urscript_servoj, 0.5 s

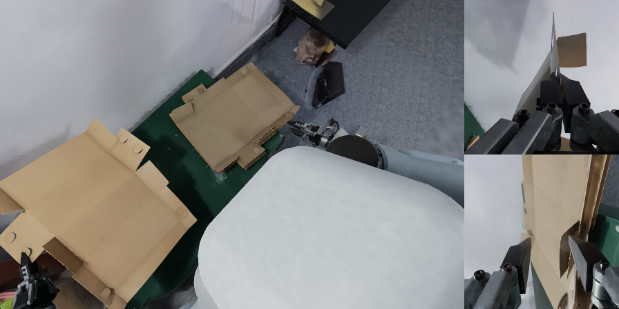R joints -162 62 60 126 126 -10 -34, 169 -373 375, 92 12 -38, -38 0 -92, 38. L joints 126 -51 -89 -125 -155 29 0, 393 398 608, 94 -34 0, 0 -1 100, 2. Camera 95 24 1194, 19 -20 -96, -73 -68 0
servoj([-2.8286, 1.0768, 1.0533, 2.1926, 2.2035, -0.1790, -0.5917]) # right
rq_move(160) # right
servoj([2.1953, -0.8907, -1.5526, -2.1823, -2.7016, 0.5048, 0.0018]) # left
rq_move(249) # left

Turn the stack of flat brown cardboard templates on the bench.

servoj([-2.7277, 0.9039, 1.3262, 1.8395, 2.2505, -0.5735, -0.7045]) # right
rq_move(143) # right
rq_move(255) # left
